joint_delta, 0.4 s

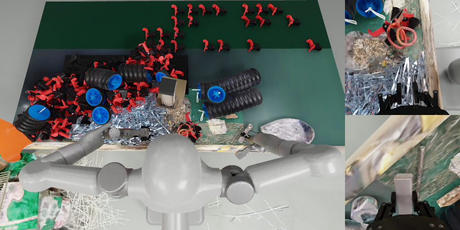R joints -56 111 -13 -102 -30 3 4, 268 -457 45, 30 3 -95, 59 78 21, 29. L joints -77 81 121 -119 -32 -3 -25, 265 148 163, 16 -72 -68, -99 -7 -16, 20. Camera 31 0 1281, 30 2 -95, 1 -100 -1

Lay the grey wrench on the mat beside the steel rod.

R426450590526461486528471 L500500500500500500500501
